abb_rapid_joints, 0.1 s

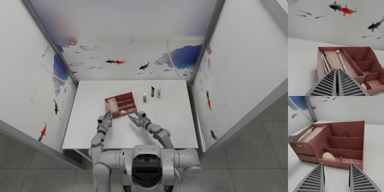R joints -83 -7 -30 -139 14 -65 -3, 449 127 85, 65 58 -50, 58 -80 -18, 59. L joints 112 3 -26 -149 -25 44 -12, 462 318 119, 92 -8 -37, -3 -99 14, 2. Camera -183 -6 1360, 54 2 -84, 0 -100 -3
T_ROB_R: MoveAbsJ [-82.7,-6.7,-30.3,-139.0,13.9,-65.3,-3.2], vmax, fine, tool0;
T_ROB_R: g_MoveTo 58.9;
T_ROB_L: MoveAbsJ [111.5,3.5,-26.4,-148.9,-24.8,43.5,-12.0], vmax, fine, tool0;
T_ROB_L: g_MoveTo 1.5;

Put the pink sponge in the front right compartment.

T_ROB_R: MoveAbsJ [-90.9,-15.3,-25.0,-148.1,15.1,-63.6,0.7], vmax, fine, tool0;
T_ROB_R: g_MoveTo 64.2;
T_ROB_L: g_MoveTo 1.9;
